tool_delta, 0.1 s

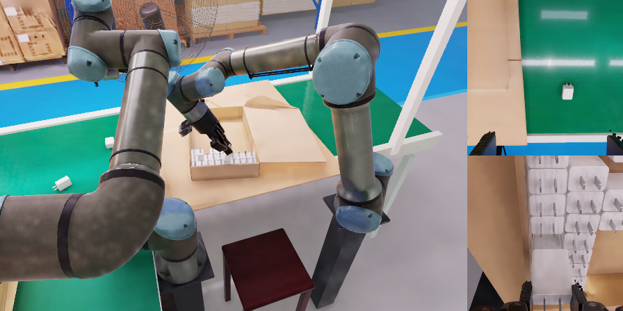R -16 753 870, 54 84 4, -8 1 100, 34. L -342 490 854, -18 88 44, -94 -2 -34, 88. Camera 906, 0 67 74, 100 -1 0

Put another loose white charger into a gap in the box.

R503499507500500500466
